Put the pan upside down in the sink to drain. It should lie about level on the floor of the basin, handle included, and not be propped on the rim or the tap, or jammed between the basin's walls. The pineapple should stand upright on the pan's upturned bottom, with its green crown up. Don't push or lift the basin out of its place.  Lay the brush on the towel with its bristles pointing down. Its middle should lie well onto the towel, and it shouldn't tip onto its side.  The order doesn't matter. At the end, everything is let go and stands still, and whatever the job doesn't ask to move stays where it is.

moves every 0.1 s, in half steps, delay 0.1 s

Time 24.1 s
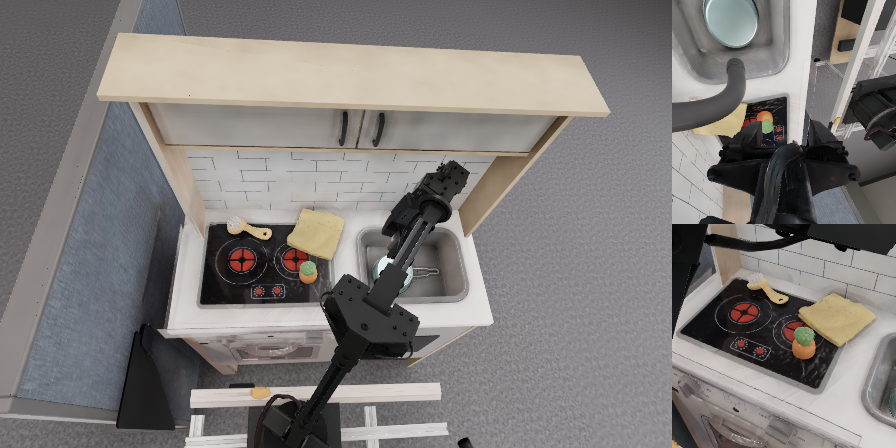C561 R538650322460589476501475403053

R450508504507506504500
R453514502509506505500
R442528502514512508500
R433534497513512509500
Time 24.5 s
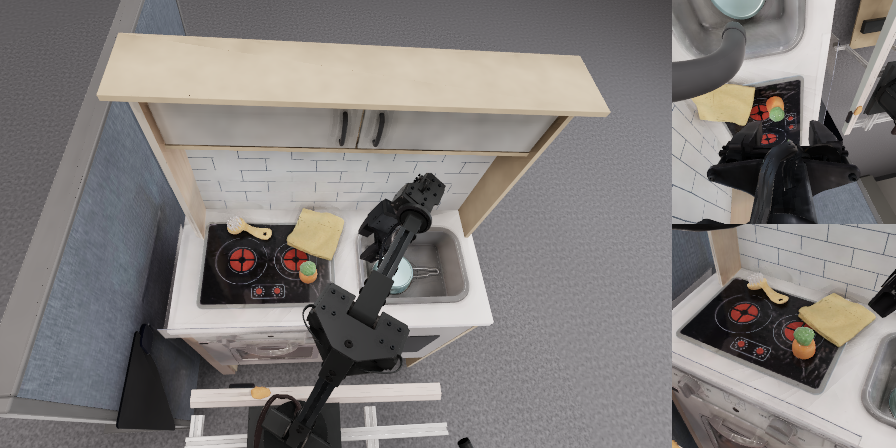C561 R526656324453588489494484401053

R454518497506506506500
R456522497508506507500
R448534499516512509500
R446536495513512509500
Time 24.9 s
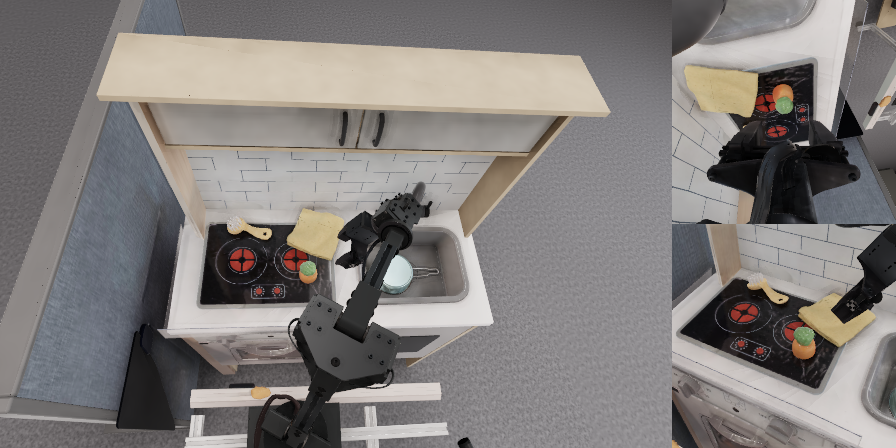C561 R518661324449586499488491401053

R463518496508506507500
R474518497505502503500
R478524499504502502500
R477524496501502503500
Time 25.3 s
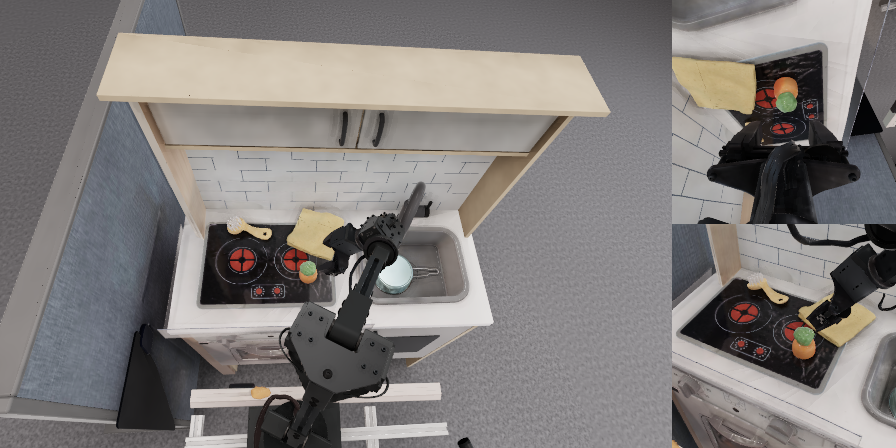C561 R511667323445583508481497402053

R480520498502502501500
R482516499502502501500
R484512500
R487512499502500501500
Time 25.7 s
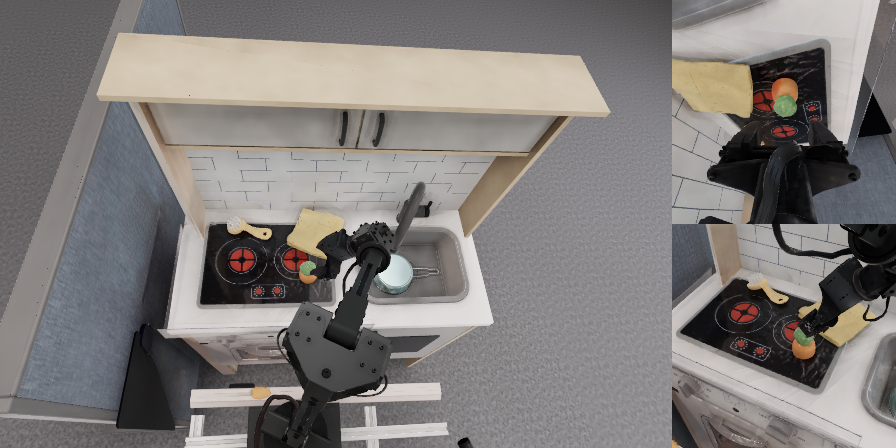C561 R509670323445583510479498402053

R487514499
R487512499501500503500
R488510500
R492506498
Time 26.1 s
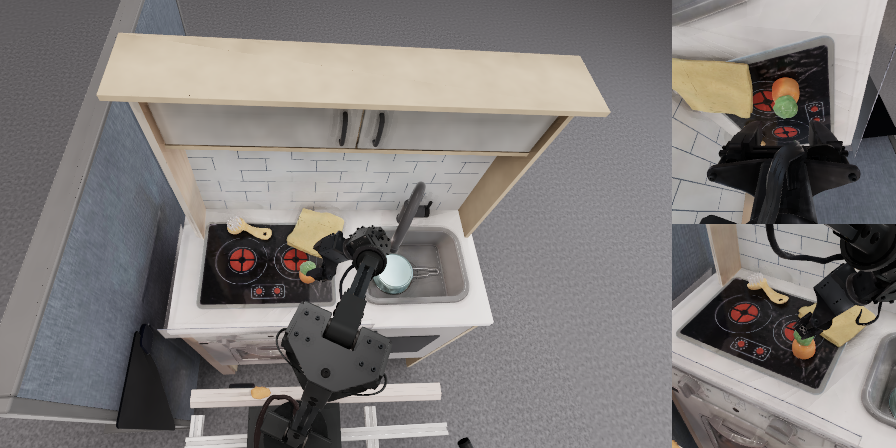C561 R507672323445582513477500403053

R494502499
R494500499
R496498500
R495500502
R495500502
R497500501
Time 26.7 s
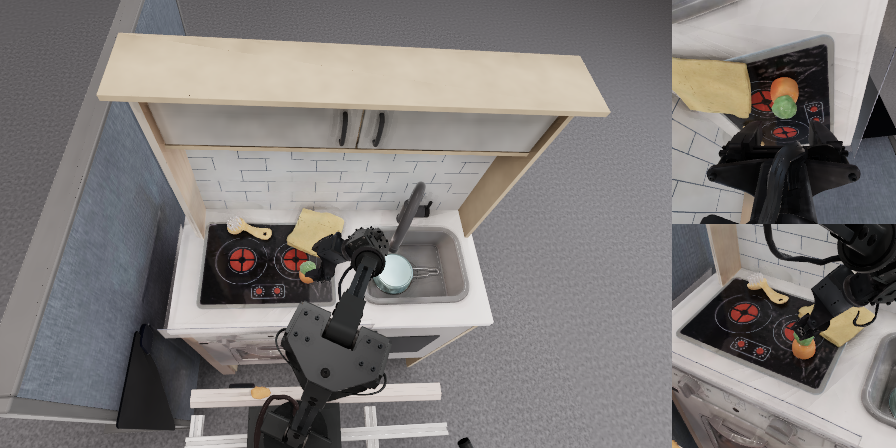C561 R507672323444582513478500403053

R500498500
R500498500
R493518501
R490532501
R489532499
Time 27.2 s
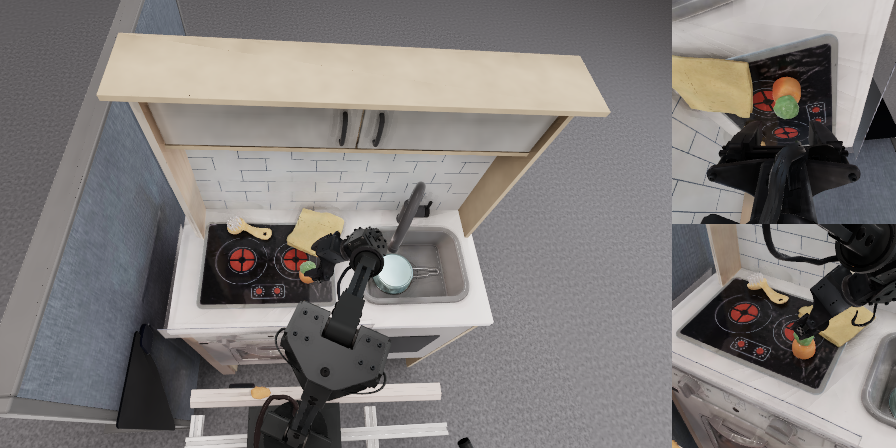C561 R506675323445582514478501403053

R492528498
R492524498
R494522499
R494520499
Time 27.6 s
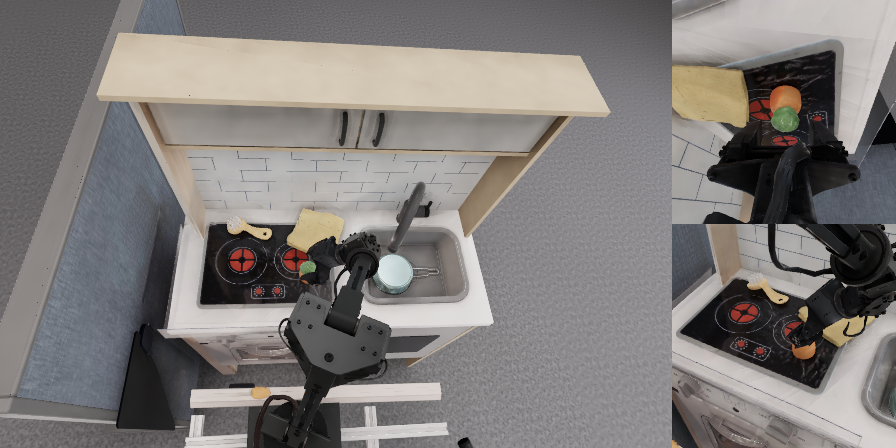C561 R504679323445582513478501402053

R496516498
R495516497
R494516499
R494516499
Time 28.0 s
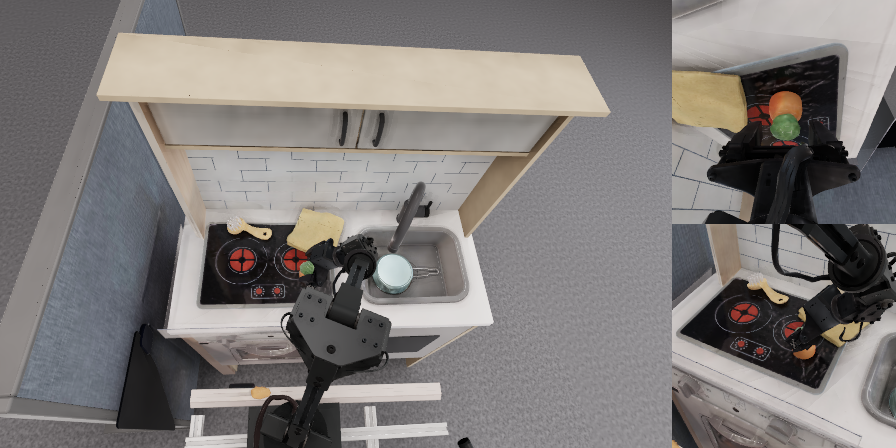C561 R504682324445582513478501402053

R498510499498500499495
R498504499498500499495
R499502497500500500494
R501502498500500500494
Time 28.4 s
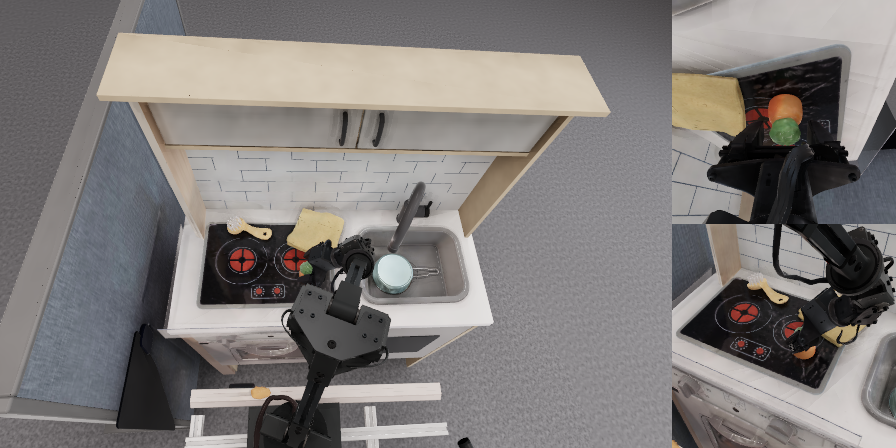C561 R503683324445582513478501402049

R501502498500500500494
R501502498500500500494
R500502500499500502494
R500502500500500500494
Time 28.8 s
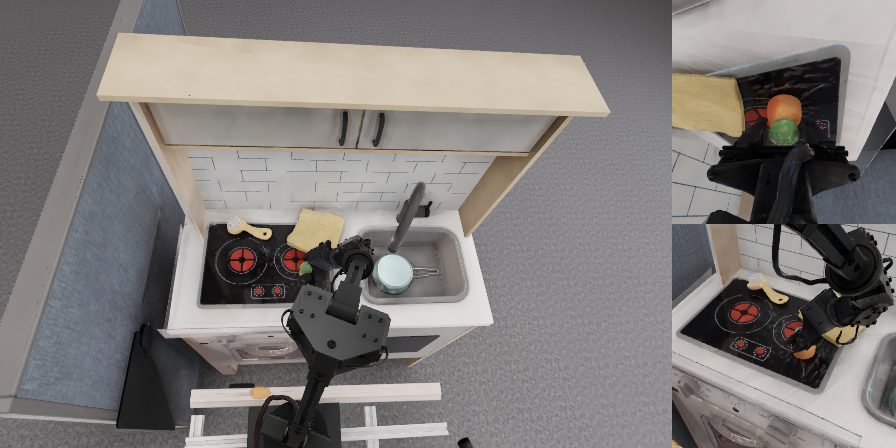C561 R503683323445582513478501402040

R501502498500500500494
R502500501500500500494
R500500500500500500494
R500500500500500500494
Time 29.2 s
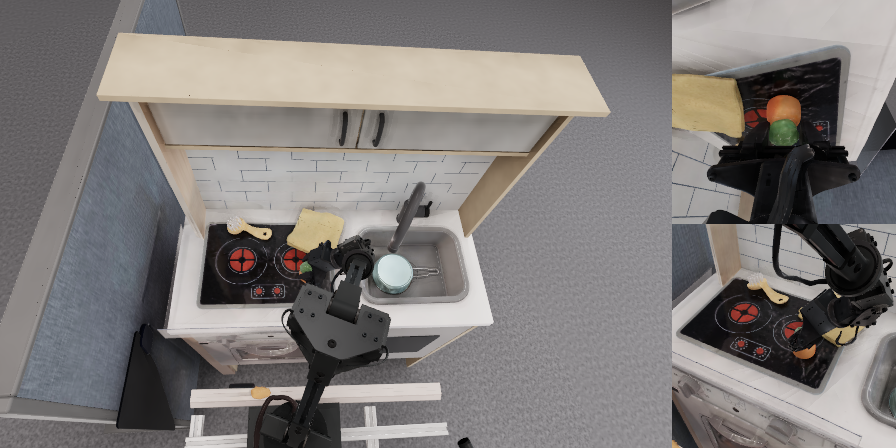C561 R503683323445582513479501402033

R500500500500500500494
R500500500500500500494
R500498500500500500495
R500500500500500500507
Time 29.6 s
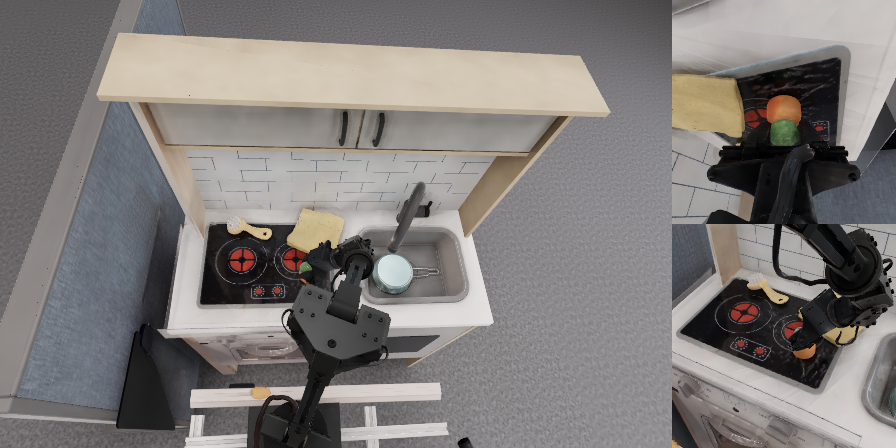C561 R503683323444582513478501402031

hold
hold
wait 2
R510474494497500505500
R519448490494500511500
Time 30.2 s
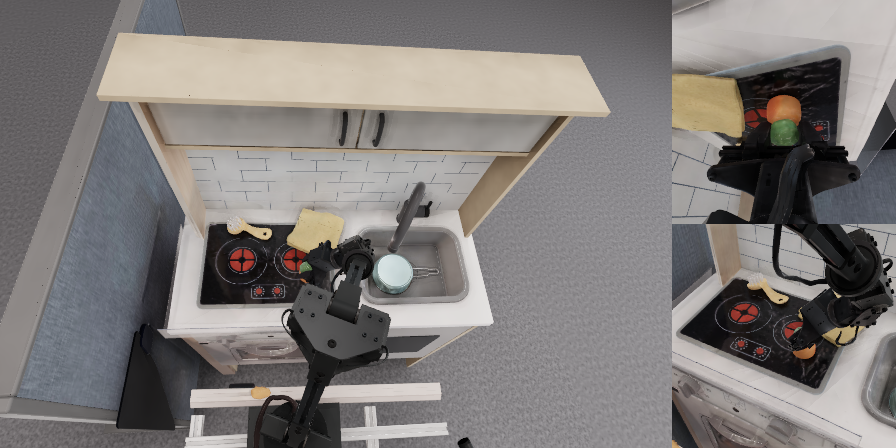C561 R502683323443582512479500402031

R519456478487498520500
R525472471484498525500
R529492464479496530500
R535500465479494530500
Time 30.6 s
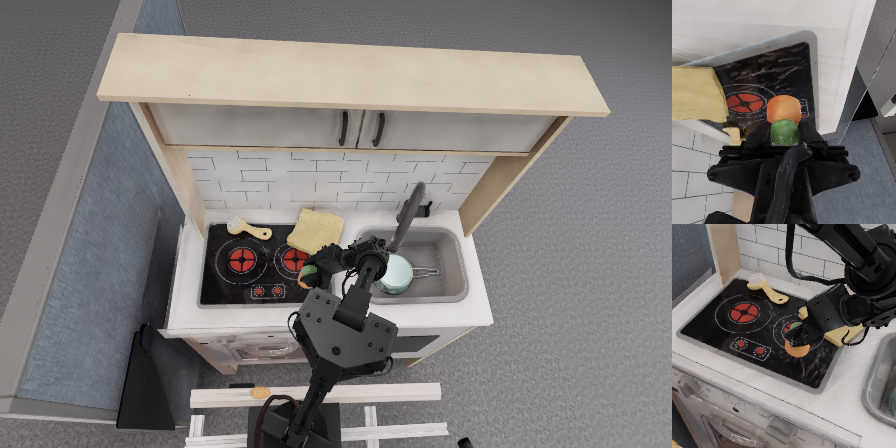C561 R504676318430571502483486402031

R550510468478492531500
R563514473476492530500
R574512477480498523500
R580508480483502518500
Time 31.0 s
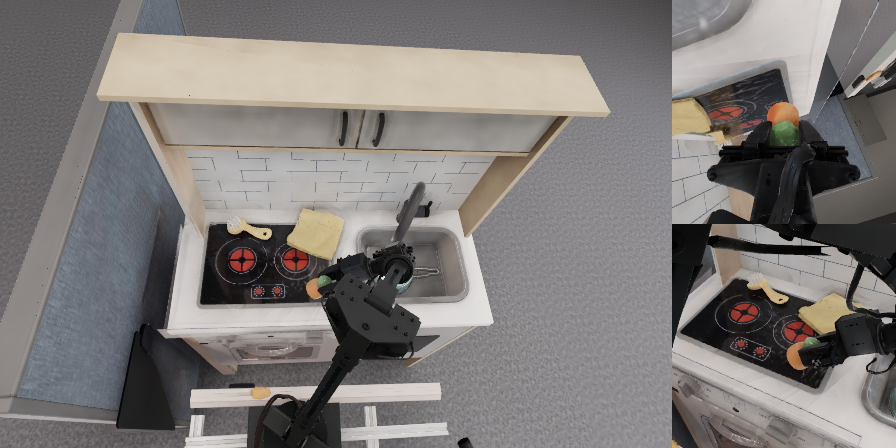C561 R512676312417554487494468405031

R579504482484504516500
R552504488491504509500
R553504495496506500500
R568500501498508495500
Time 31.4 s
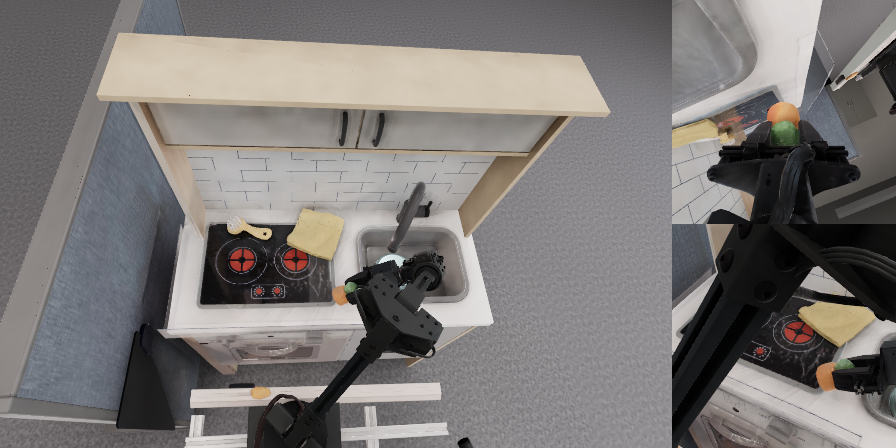C561 R526677310412545485496462408030

R580500503500510491500
R558500498498508495500
R554502509503512486500
R564504524507514474500
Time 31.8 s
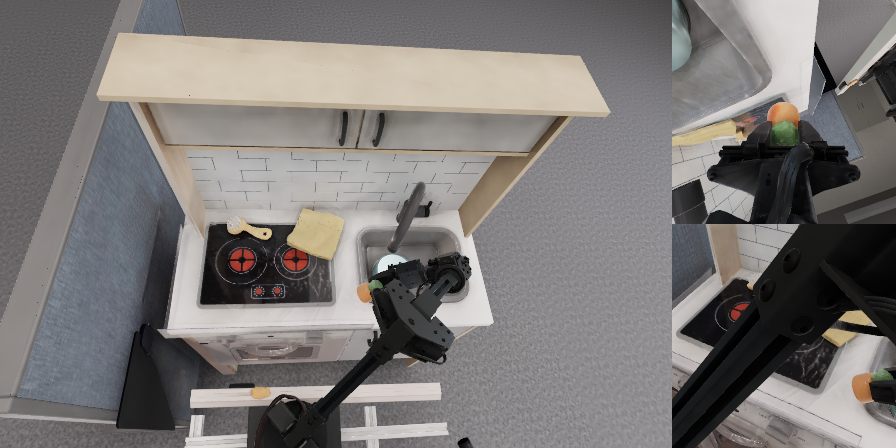C561 R538676312414550492488464408030

R552502522507512479500
R545504527510514478500
R548506542513518473500
R540510552516516467500
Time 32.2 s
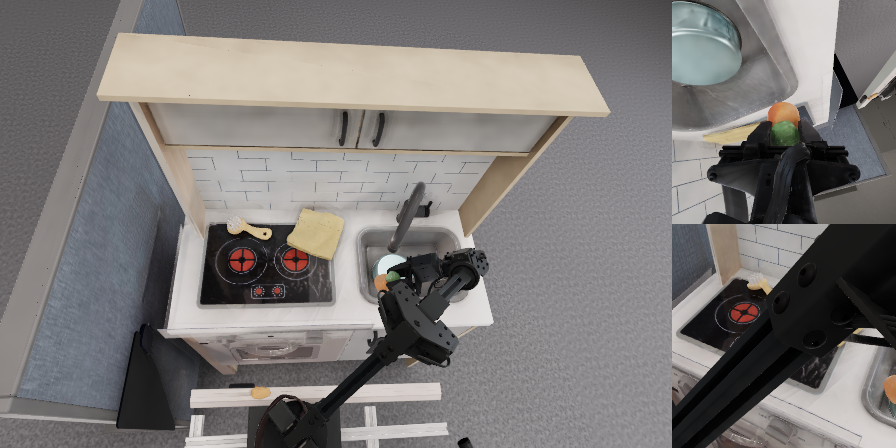C561 R548677319424565504473475407030

R529518555517516466500
R516530550516516470500
R510534540513514475500
R501526530508508482500
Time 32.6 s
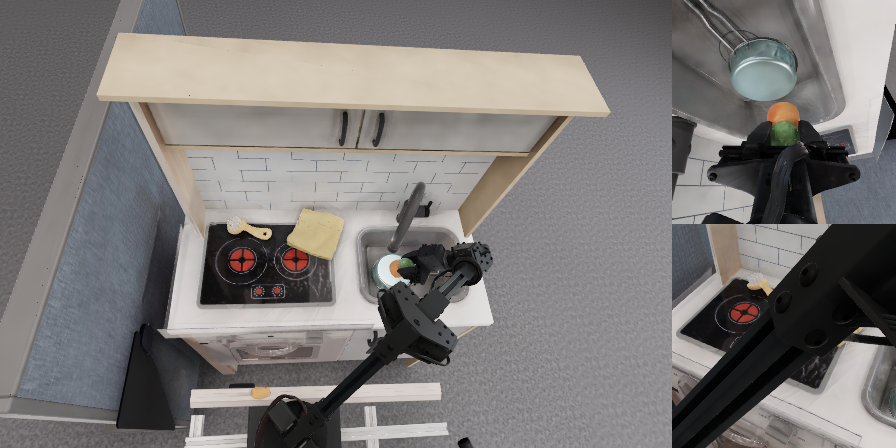C561 R555683328443579522456494410030

R496524520504504489500
R491524516503502495500
R492524511502502496500
R492522510
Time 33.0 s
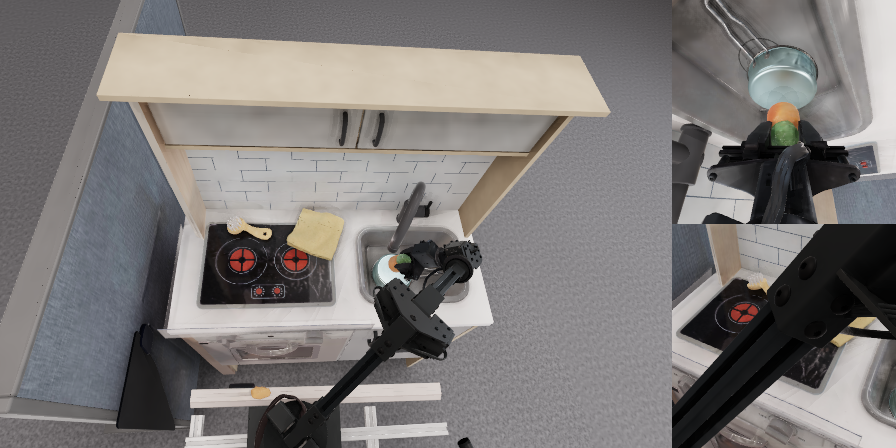C561 R554687331449582526454499411030

R492516507501500498500
R494514506
R496514503
R497516501
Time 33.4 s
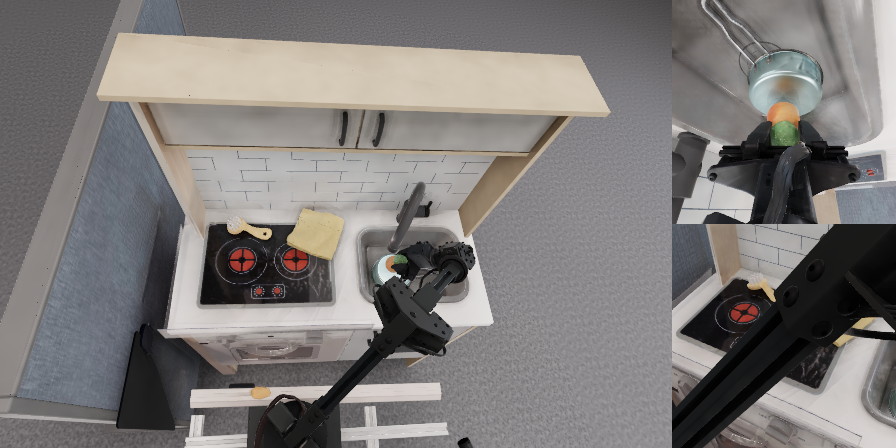C561 R554691332450582527453500412030

R497514501
R497508501
R497504501
R499502502500500500518
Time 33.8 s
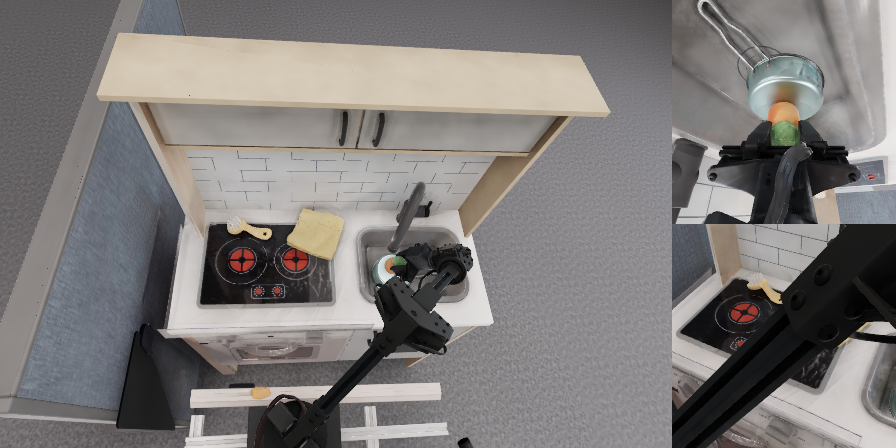C561 R554692332450582527453500412030

R499502502500498500518
R499502502500498500511
hold
hold
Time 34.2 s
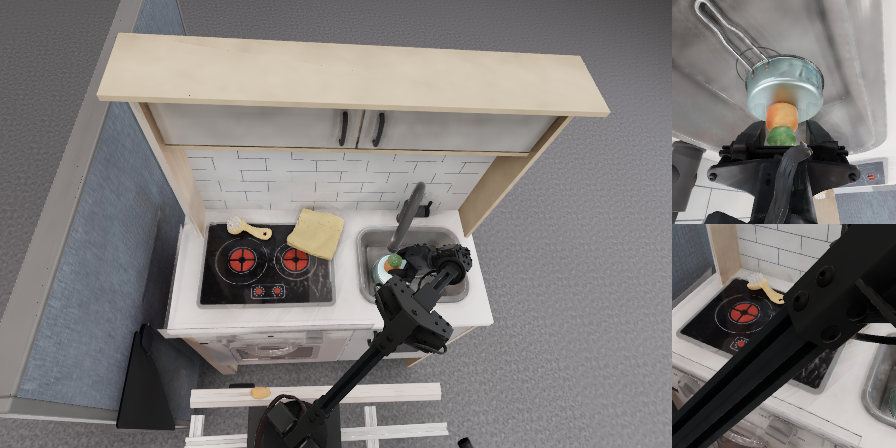C561 R553693332450582526453500412047

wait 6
R519464486497500501500
R540428472494500503500
R533418461484498507500
R519422453475496512500
